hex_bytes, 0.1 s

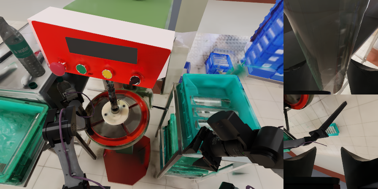R 191 526 152, -39 89 24, 70 45 -55, 55. L -437 709 557, -64 -8 77, 77 3 64, 65. Camera 805, 2 77 64, 100 -3 0

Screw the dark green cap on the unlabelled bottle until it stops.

8008008008008008005A57F980180D8027F7806B5C
